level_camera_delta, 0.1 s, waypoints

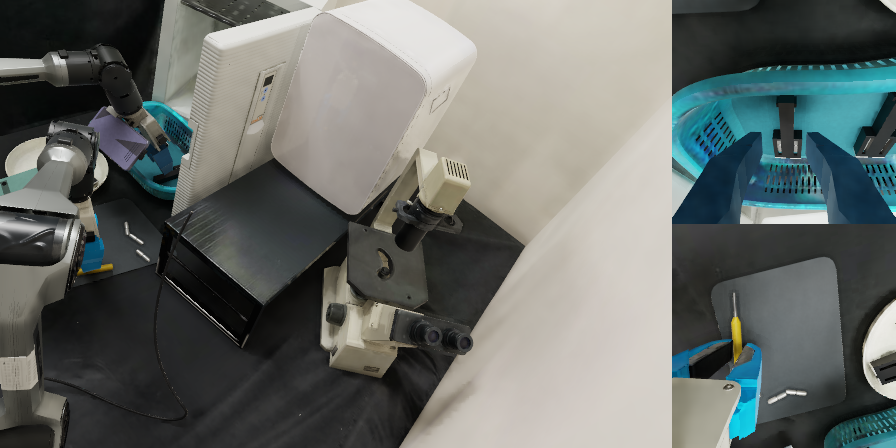R -194 848 616, 4 100 6, -46 -3 89, 17. L -136 813 906, 32 91 25, -71 6 71, 35. Camera 879, 25 67 70, 94 -35 0

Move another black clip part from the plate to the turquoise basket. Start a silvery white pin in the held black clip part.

R546476555509576514499 L381470473528586536501
